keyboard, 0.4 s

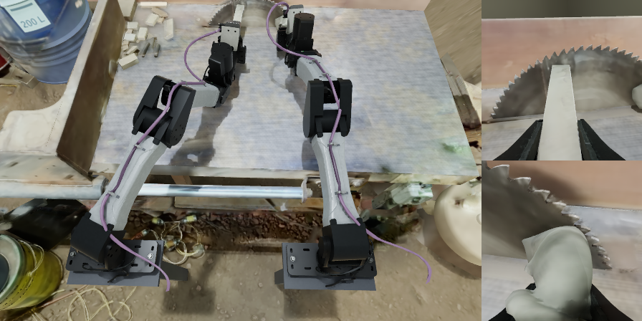R 161 698 811, -12 36 92, 99 0 13, 33. L -18 649 740, 17 -3 98, 98 1 -17, 23. Camera 726, 0 91 41, 100 0 0

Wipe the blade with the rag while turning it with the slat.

R> x33 L> d9 r11 w5 k1 x23
